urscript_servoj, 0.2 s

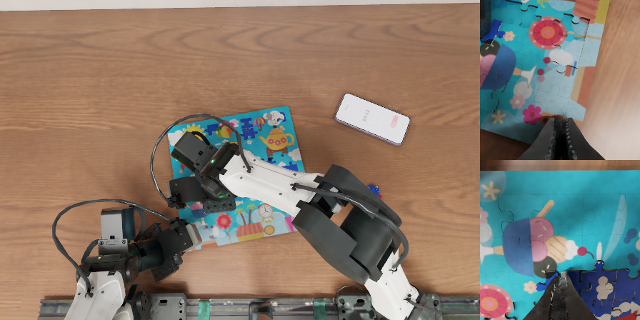R joints 54 124 82 -39 -6 -46, 242 107 20, 1 19 -98, 99 16 4, 0. L joints 2 55 4 -21 39 61, 138 157 20, 28 -60 -75, -90 -43 1, 0. Camera 27 30 890, 33 1 -95, 0 -100 -2
servoj([0.9434, 2.1556, 1.4395, -0.6859, -0.1128, -0.8021]) # right
rq_move(255) # right
servoj([0.0423, 0.9540, 0.0734, -0.3749, 0.6726, 1.0622]) # left
rq_move(255) # left

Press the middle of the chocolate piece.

servoj([0.9388, 2.0998, 1.4289, -0.6863, -0.1134, -0.7942]) # right
servoj([0.0369, 0.9716, 0.0654, -0.3994, 0.6204, 1.0639]) # left
